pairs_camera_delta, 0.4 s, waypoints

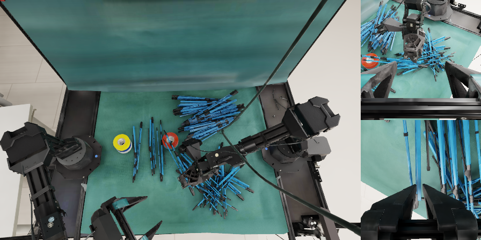R 45 243 837, -28 54 79, 85 -24 46, 4. L -79 244 565, 74 -27 62, 58 73 -36, 70. Camera 980, 0 -43 -90

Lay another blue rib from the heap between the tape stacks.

R: position x=-63 y=-21 z=+27 rotation rx=+0.8 ry=+4.2 rz=+7.0 grip=-4 | L: position x=+0 y=+0 z=+0 rotation rx=+0.0 ry=-0.1 rz=+0.0 grip=+1
